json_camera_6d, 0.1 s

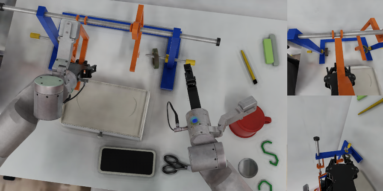R 121 -60 1002, -9 -80 59, 16 58 80, 30. L -173 -86 1020, 11 -37 92, 99 16 -6, 14. Camera 1100, 0 -26 -97
{"right": {"position": [0.121, -0.060, 1.002], "rotation": [0.984, -0.163, -0.077, 0.158, 0.577, 0.801], "gripper": 0.030}, "left": {"position": [-0.173, -0.086, 1.020], "rotation": [0.127, -0.916, -0.381, 0.985, 0.161, -0.057], "gripper": 0.014}}

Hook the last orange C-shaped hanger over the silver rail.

{"right": {"position": [0.135, -0.068, 1.051], "rotation": [1.000, 0.006, 0.000, -0.004, 0.670, 0.742], "gripper": 0.030}, "left": {"position": [-0.174, -0.082, 1.048], "rotation": [0.138, -0.918, -0.372, 0.985, 0.167, -0.045], "gripper": 0.000}}
